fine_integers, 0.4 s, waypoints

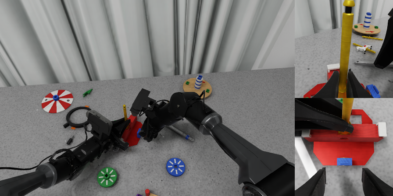R 387 -62 68, 23 45 -87, 89 -46 0, 43. L 414 5 70, 72 -68 -18, -69 -73 1, 8. Camera 2 -30 654, 66 -7 -75, -10 -99 0
38691,-6247,6836,-23891,-14565,-6413,4261,41407,530,7023,19580,-7691,16270,831

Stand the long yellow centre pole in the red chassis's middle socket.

38683,-6240,6819,-23891,-14564,-6404,4274,41405,537,6608,19539,-7669,16315,0
